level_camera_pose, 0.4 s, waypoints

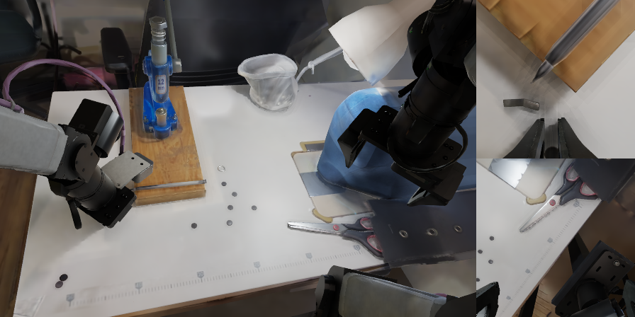R 248 335 287, 9 99 10, 77 -1 -64, 89. L -148 548 337, 15 95 26, 85 1 -53, 9. Camera 563, 10 74 66, 99 -14 0
R562584322509599510577499436089 L463637334515595526585501447009

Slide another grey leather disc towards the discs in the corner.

R562584322509599510577499436090 L459639325512596526591501458009
